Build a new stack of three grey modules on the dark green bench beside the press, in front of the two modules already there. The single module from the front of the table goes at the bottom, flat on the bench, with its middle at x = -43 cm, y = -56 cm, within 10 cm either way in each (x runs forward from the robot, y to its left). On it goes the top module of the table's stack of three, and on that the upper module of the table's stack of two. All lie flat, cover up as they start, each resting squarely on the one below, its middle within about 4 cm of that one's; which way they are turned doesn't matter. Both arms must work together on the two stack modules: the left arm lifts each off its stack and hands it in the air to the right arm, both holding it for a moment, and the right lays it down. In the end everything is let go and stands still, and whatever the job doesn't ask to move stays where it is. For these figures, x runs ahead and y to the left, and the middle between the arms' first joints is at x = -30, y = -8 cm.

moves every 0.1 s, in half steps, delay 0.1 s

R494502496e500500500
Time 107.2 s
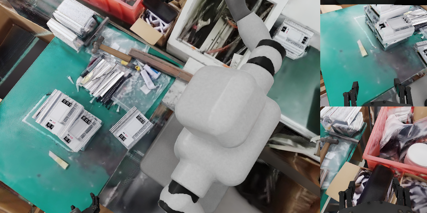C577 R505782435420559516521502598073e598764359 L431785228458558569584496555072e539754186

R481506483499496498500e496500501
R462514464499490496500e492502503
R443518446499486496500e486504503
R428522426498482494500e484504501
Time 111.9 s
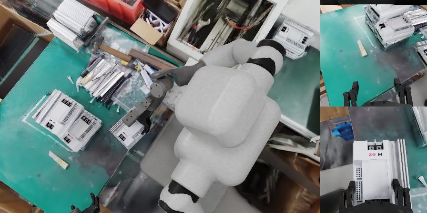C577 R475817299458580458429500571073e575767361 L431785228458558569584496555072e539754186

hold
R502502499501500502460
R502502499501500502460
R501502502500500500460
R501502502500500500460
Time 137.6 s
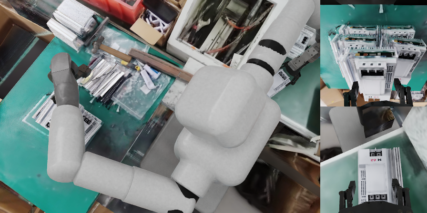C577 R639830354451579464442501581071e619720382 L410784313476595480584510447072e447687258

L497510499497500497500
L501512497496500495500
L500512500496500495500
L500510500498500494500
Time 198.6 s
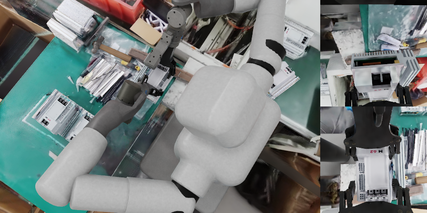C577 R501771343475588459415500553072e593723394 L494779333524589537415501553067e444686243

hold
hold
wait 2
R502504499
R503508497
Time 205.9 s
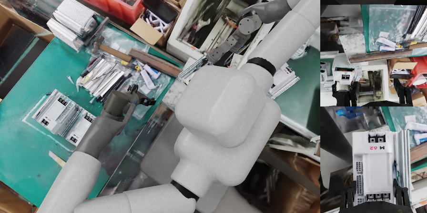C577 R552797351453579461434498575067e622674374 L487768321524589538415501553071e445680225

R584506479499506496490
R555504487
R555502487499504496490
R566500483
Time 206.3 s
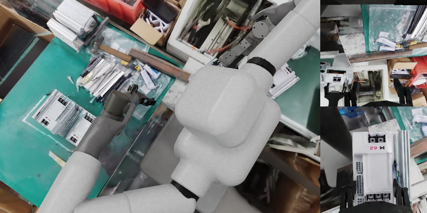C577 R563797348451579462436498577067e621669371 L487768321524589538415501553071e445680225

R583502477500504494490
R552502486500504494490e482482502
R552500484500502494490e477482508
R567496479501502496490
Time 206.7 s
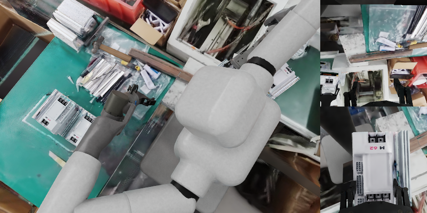C577 R573797345452580463438499578067e619666370 L487768321524589538415501553071e445680225

R584498475499502492490
R556500485499502492490
R555498483500502494490
R567494479502500495490e472494518
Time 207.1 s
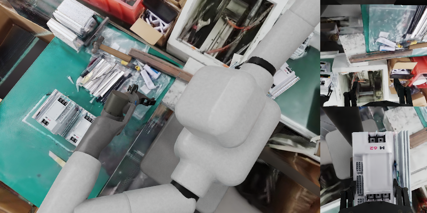C577 R585797342453581466439498579067e615663372 L487768321524589538415501553071e445680225

R586494472502500489490e474496517
R556496478499500492490
R556498485500502494490
R569498486502502493490
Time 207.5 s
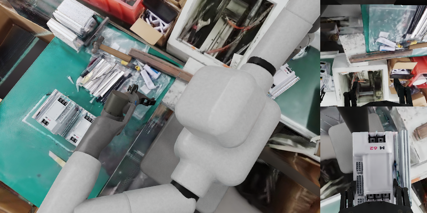C577 R595796339456584467439499579067e612663375 L487768321524589538415501553071e445680225

R585496481501500491490e485516524
R551496489e480516528
R559500492497500492490
R570504505502500493490
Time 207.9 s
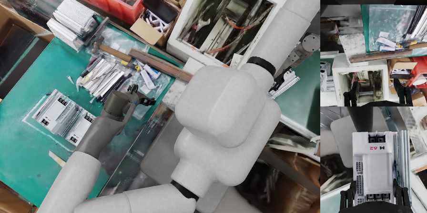C577 R606796338458585469440499580067e610666378 L487768321524589538415501553071e445680225

R586506508501500491490
R578508517e500536523
R573512527501500496490e498542526
R578512528500498494490
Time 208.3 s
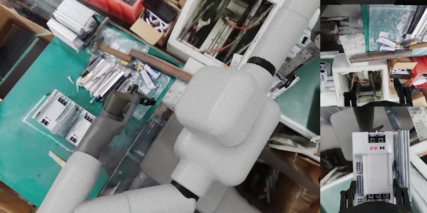C577 R619798343459587471441499580067e611671381 L487768321524589538415501553071e445680225

R551504512
R548506517
R557510529499500496490
R566514536
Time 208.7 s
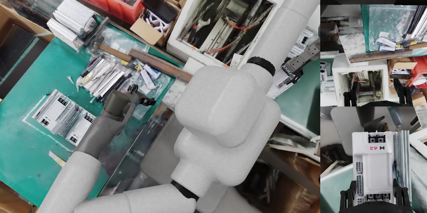C577 R629800348460587471441500580067e612677383 L487768321524589538415501553071e445680225

R546506522
R537508515501500496490
R536512513e500532511
R536512513e500532511
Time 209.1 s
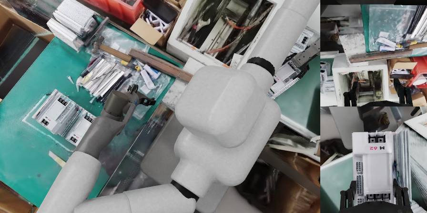C577 R636804355461588473441499581067e614683384 L487768321524589538415501553071e445680225

R534508507
R530504507
R527502503
R519498500
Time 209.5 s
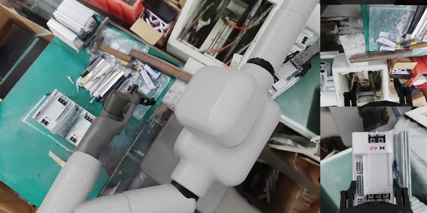C577 R640806357461588473441499581067e614688386 L487768321524589538415501553071e445680225

R516502497
R513506495
R513510495
R513510495
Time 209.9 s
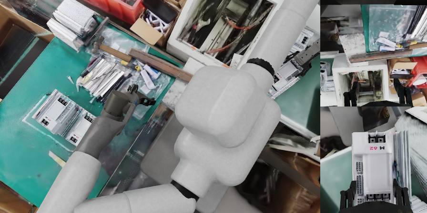C577 R640808357461588473441499581067e615690386 L487768321524589538415501553071e445680225

R513504495
R513498494
R513496495
R511496496
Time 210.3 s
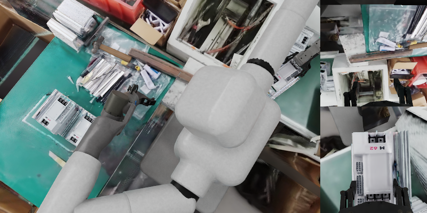C577 R640809357461588473441499581067e615691386 L487768321524589538415501553071e445680225

R511496496
R511496496
R509496497
R508496497
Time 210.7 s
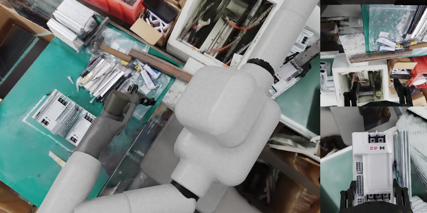C577 R641809357462588472441500581067e615691386 L487768321524589538415501553071e445680225

R506498498
R504498499
hold
hold
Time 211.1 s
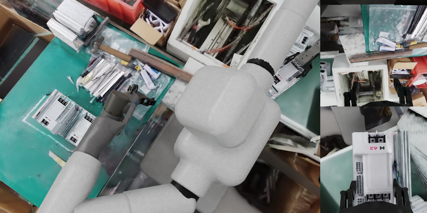C577 R642808356463588472441500581067e615691386 L487768321524589538415501553071e445680225

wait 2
R500506500
R499512498
R499510498
R499510498
R500514500
R497512499
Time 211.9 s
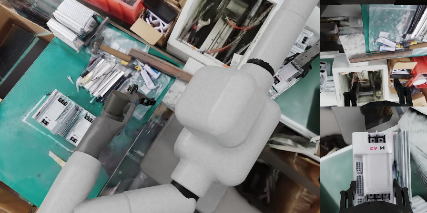C577 R642810356463589472441500580067e615693386 L487768321524589538415501553071e445680225

R497512499
R498514501
R498516501
R498516501
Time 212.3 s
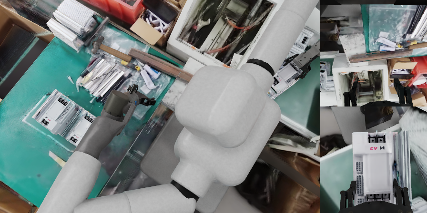C577 R642812356463588472441501581067e616694386 L487768321524589538415501553071e445680225

R500500500
R500500500
hold
hold
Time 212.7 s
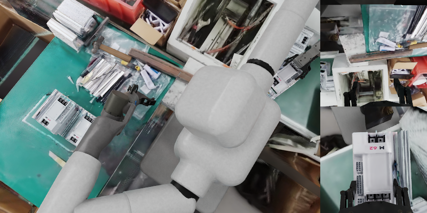C577 R642812356463588472441501581067e616695386 L487768321524589538415501553071e445680225

R500502500500500500514
R500502500500500500506
R500502500500500500505
hold
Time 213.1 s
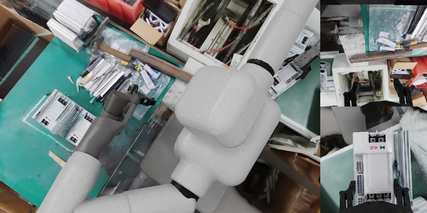C577 R642812356463588472441501581071e616695386 L487768321524589538415501553071e445680225

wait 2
R498492501
R498484501
R499460503
R499442503
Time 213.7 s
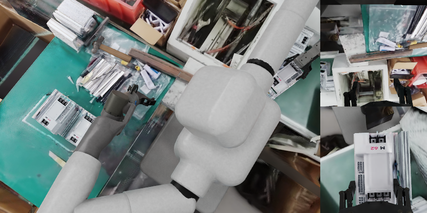C577 R642809355463588471440501580071e615691386 L487768321524589538415501553071e445680225

R499434503
R500436500
R501452502
R500470500
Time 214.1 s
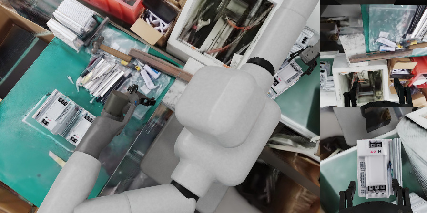C577 R642798356463588472440501580071e613683385 L487768321524589538415501553071e445680225

R499486498
R500494500
hold
hold
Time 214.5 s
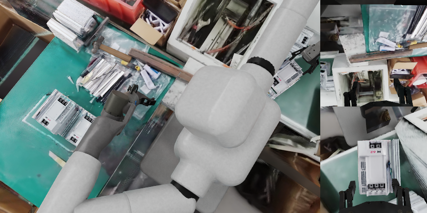C577 R642796356463588472441501581071e613681385 L487768321524589538415501553071e445680225

hold
hold
hold
hold
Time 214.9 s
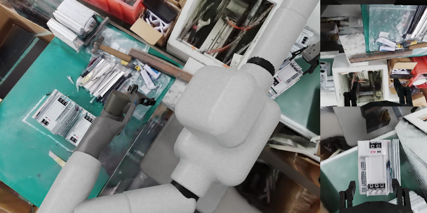C577 R642795356463588472441501581071e613681385 L487768321524589538415501553071e445680225

hold
hold
hold
hold
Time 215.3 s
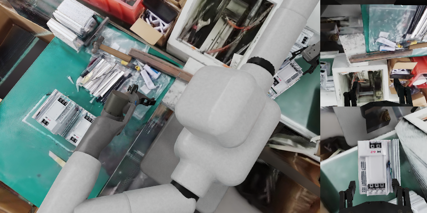C577 R642795356463588472441501581071e613681385 L487768321524589538415501553071e445680225

hold
hold
hold
hold
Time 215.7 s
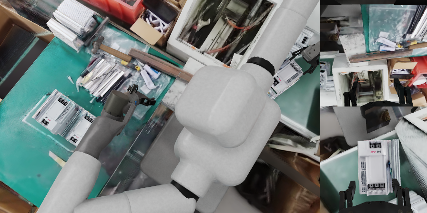C577 R642795356463588472441501581071e613681385 L487768321524589538415501553071e445680225

done
